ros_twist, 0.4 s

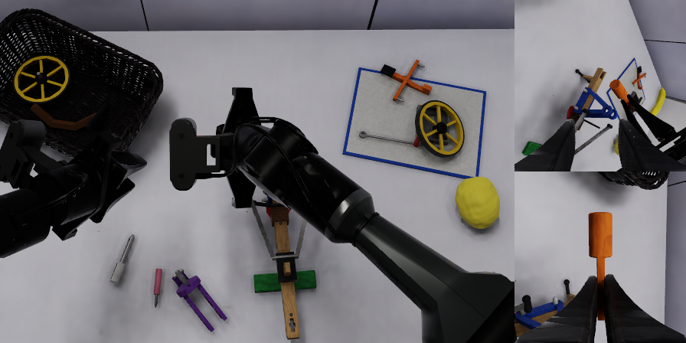R 396 59 192, 51 31 -80, 84 0 54, 4. L 328 172 244, 55 -48 -69, 49 -48 73, 30. Camera 28 14 931, 40 0 -92, 1 -100 0

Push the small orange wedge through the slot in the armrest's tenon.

right_twist: {linear: {x: -0.001, y: 0.001, z: -0.002}, angular: {x: 0.01, y: 0.01, z: -0.01}}
right_gripper: {position: 0.000}
left_twist: {linear: {x: 0.050, y: -0.041, z: -0.015}, angular: {x: -0.46, y: 0.42, z: 0.29}}
left_gripper: {position: 0.031}
